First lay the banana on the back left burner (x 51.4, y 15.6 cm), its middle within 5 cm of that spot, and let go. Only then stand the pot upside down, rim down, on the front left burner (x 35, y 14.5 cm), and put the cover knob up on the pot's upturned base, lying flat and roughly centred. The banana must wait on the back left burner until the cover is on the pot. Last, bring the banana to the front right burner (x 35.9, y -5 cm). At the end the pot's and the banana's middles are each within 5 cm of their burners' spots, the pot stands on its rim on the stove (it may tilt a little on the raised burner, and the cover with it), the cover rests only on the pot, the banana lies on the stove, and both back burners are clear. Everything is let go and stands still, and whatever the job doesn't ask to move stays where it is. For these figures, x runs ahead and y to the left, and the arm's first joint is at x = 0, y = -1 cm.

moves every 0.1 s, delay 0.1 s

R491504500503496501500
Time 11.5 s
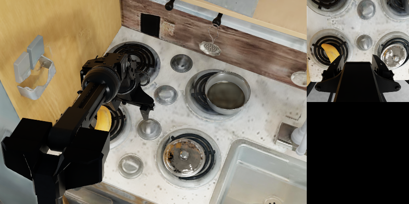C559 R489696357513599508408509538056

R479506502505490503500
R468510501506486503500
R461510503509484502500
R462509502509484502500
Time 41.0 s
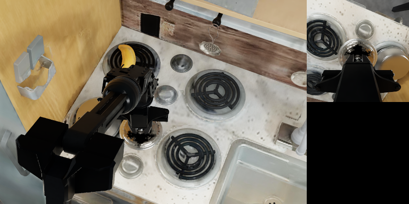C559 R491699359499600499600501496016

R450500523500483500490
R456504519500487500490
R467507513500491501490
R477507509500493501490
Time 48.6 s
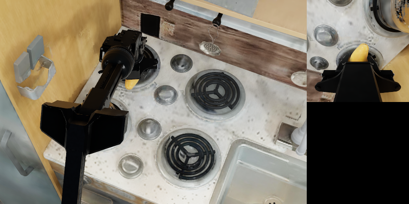C559 R490707393499597523600500502032

R537492448502509501490
R535494448502509501490
R534495449501509501490
R532498453501509501490
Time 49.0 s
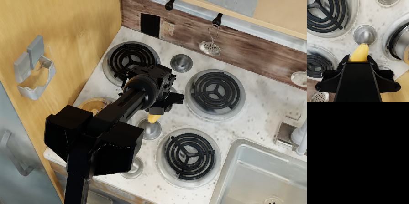C559 R504706370501597523600501494032

R530500458501508500490
R526503463501507501490
R523506467502507501490
R519508474501507501490
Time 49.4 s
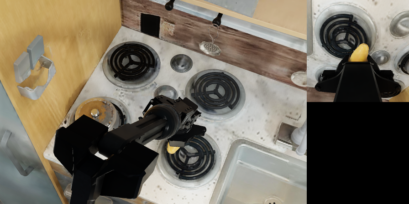C559 R512708357502597524599501489032

R514509480501505501490
R509509490501504501490
R504510494500503501490
R502506498
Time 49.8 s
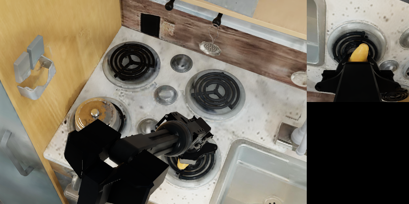C559 R517710352503597525599500486032

R502503497
R501501498
R502501498
R502501499
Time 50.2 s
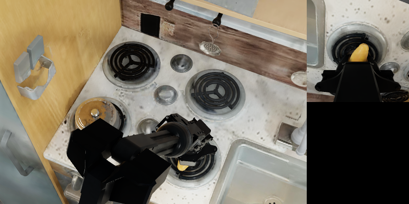C559 R517711351503597525599500486032

R502501498
R502501498
hold
hold
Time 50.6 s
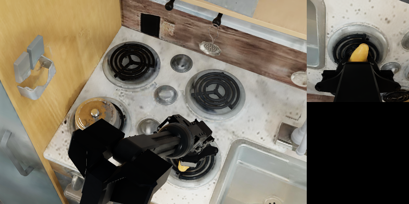C559 R517711351503597525599501485032

hold
R500500500500500500519
R500500500500500500519
R500500500500501500516
hold
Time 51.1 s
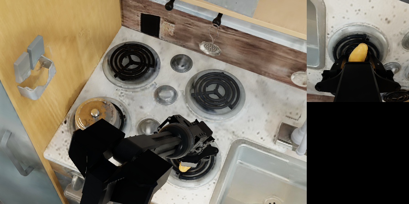C559 R517711351503597525599501485049

hold
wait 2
R499491498
R499482496
R499472494
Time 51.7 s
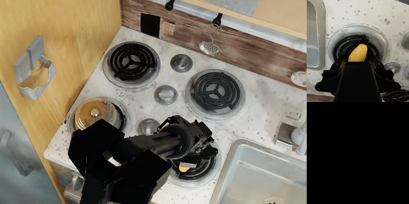C559 R517711351502597525599502484050

R501463494
R501466494
R501471495
R500484496
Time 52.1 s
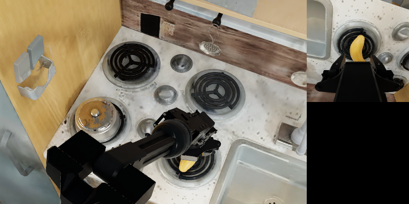C559 R517699349502597526599502484050

R501493497
R500498498
R500498498
R500498498
R500497498
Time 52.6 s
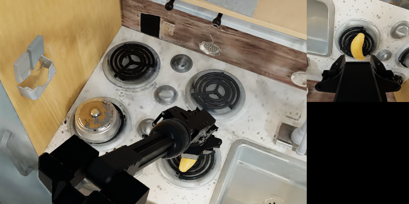C559 R517696348503596526599502484050

R500499499
hold
hold
hold
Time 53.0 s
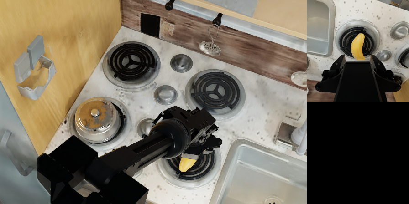C559 R517696348503597526599502484050

hold
hold
hold
hold
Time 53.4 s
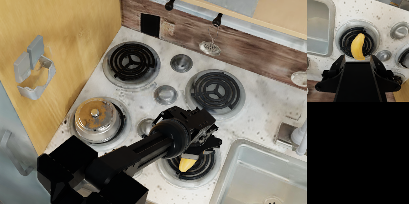C559 R517696348503597526599502484050

hold
hold
hold
hold
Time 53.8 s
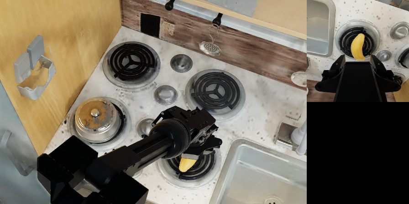C559 R517696348503597526599502484050

hold
hold
hold
hold
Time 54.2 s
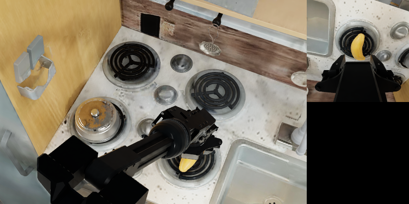C559 R517696348503597526599502484050

done
